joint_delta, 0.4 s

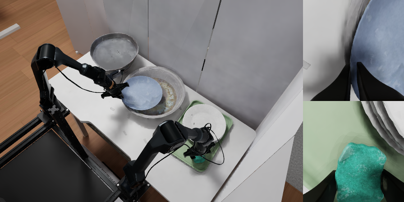R joints -24 115 -63 1 39 -85, 319 -436 21, 0 0 -100, 88 -47 0, 56. L joints -39 102 -50 11 21 -105, 292 78 89, 33 -21 -92, 76 -52 39, 8. Camera -173 -561 1198, 42 37 -83, 66 -75 0

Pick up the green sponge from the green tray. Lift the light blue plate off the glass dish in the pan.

R503409474506617506484 L497394386451719551492
